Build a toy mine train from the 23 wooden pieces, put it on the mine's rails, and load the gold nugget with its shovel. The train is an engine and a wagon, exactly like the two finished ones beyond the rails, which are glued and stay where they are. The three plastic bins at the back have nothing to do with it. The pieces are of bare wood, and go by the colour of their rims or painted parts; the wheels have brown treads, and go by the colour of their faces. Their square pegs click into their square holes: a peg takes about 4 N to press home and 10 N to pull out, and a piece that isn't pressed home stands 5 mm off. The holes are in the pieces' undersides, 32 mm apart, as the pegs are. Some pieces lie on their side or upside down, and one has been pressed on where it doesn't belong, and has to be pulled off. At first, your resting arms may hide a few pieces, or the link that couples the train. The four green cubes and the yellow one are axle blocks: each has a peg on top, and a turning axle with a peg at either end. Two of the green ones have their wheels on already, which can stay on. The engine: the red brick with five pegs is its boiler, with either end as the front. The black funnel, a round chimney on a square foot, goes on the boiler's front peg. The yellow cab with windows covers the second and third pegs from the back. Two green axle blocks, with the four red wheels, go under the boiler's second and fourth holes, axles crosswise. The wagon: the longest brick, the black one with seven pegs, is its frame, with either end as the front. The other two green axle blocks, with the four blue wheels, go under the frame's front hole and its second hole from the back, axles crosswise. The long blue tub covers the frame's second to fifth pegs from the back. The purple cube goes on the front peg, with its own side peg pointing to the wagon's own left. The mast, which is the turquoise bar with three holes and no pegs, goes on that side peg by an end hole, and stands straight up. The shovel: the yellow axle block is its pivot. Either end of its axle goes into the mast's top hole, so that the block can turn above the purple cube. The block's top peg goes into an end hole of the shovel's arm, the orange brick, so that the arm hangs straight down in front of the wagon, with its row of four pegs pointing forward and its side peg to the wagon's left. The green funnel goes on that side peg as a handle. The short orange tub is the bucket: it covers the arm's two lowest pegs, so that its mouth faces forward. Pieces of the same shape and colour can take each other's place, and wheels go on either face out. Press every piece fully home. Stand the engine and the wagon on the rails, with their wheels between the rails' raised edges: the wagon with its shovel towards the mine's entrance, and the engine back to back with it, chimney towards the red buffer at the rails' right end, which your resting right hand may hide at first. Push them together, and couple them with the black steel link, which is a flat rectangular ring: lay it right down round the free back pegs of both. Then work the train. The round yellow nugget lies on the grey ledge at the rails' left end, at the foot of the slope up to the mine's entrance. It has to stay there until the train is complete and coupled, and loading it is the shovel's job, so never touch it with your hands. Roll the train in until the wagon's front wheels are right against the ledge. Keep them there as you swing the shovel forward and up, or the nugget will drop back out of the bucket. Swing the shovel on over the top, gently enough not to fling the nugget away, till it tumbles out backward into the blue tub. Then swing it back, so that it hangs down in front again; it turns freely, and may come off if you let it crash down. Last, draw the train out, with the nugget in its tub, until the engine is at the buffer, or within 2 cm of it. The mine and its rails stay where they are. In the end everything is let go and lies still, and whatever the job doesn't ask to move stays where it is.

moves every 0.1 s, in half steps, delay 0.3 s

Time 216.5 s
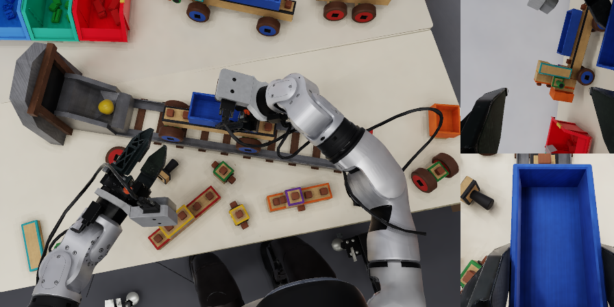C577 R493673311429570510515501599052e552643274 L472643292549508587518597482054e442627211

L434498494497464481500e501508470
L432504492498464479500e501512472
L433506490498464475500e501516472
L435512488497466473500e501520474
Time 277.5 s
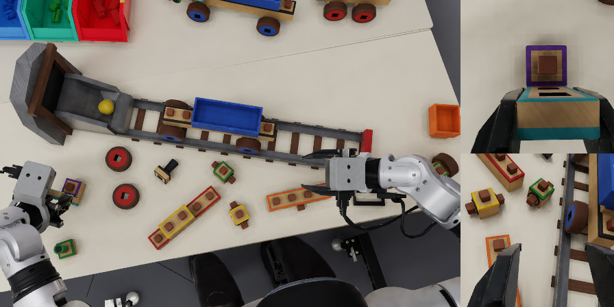C577 R529669283418556513500477597043e596637244 L418692278515588546596499471031e441649223

hold
hold
R500500500500500500525 L500500500500500500514
R500500500500500500525 L500500500500500500514
R500500500500500500515 L500500500500500500512
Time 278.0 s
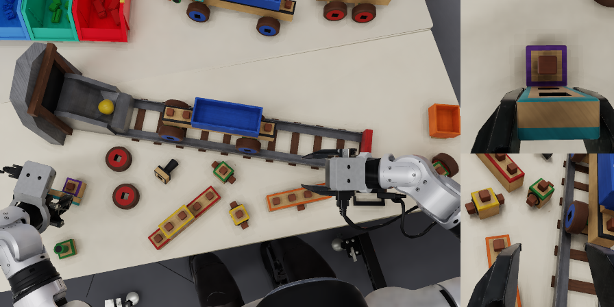C577 R529669283418556513500477597043e596637244 L418692278515587546596499471031e441649223

hold
hold
hold
hold
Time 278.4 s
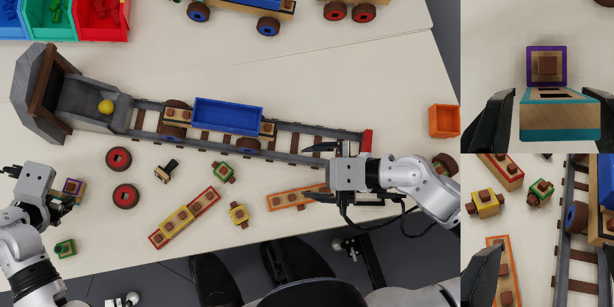C577 R529669283418556513500477597067e596637244 L418692278515587546596499471043e441649223

L497486493
L497474485
L491450472
L490434466
R507500516498510500500 L494450477
R513502531494518499500 L501476492
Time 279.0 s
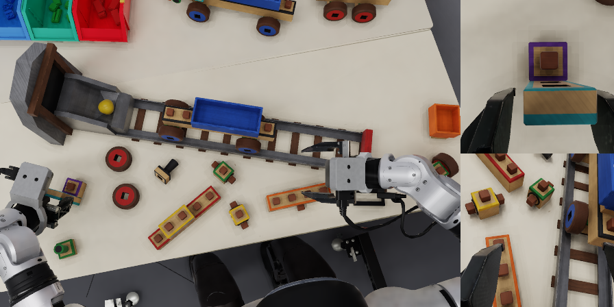C577 R529669283418556513500477597067e596637244 L417690277514588546596500471043e440648222

R524502549491530496500 L502496500
R530502558487538496500 L498498498
R540508558485542495500 L496498497
R543508555482544497500 L496498499
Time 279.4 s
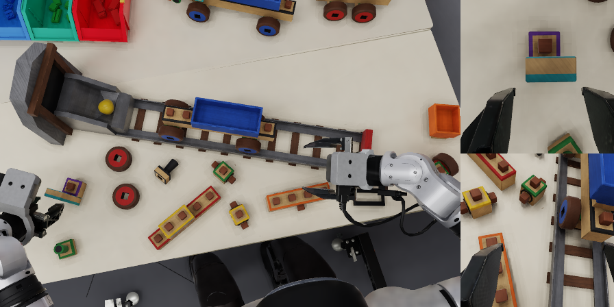C577 R530669286419557517506478597067e596637244 L417683273515587546596499471043e440644219

R546508551484544497500 L496496499
R546506547485542495500 L496498499
R551508542485542495500
R554510540485542495500
